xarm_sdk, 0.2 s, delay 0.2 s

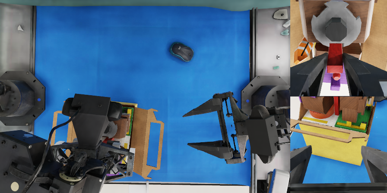R -65 -120 286, -18 89 -42, 98 20 0, 64. L -110 91 297, 1 1 -100, -9 -100 -1, 18. Camera 3 -3 722, 2 0 -100, 2 -100 0
right.set_servo_cartesian([-65.5, -120.1, 286.4, -179.8, -65.3, 101.4])
right.set_gripper_position(844)
left.set_servo_cartesian([-110.3, 90.5, 297.5, -179.2, -0.4, -5.0])
left.set_gripper_position(237)

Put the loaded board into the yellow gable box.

right.set_servo_cartesian([-65.3, -120.1, 286.4, -179.8, -65.3, 101.3])
right.set_gripper_position(850)
left.set_servo_cartesian([-107.8, 92.0, 249.5, -179.6, -0.2, -4.9])
left.set_gripper_position(0)
